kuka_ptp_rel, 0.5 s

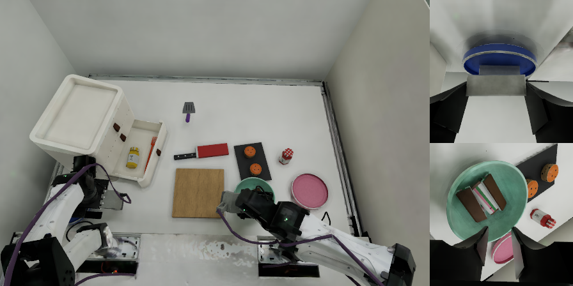R joints 61 46 31 -47 23 -30, 153 -199 118, 55 17 -82, 84 -13 53, 33. L joints 12 61 29 -53 -18 101, 142 420 70, 2 32 -95, -100 -2 -3, 79. Camera -89 -42 963, 47 0 -88, 3 -100 2

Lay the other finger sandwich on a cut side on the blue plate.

R: GRIP(33.4)
L: PTP_REL {A1 0.04, A2 -0.15, A3 -0.12, A4 0.08, A5 0.05, A6 0.02}
L: GRIP(76.7)
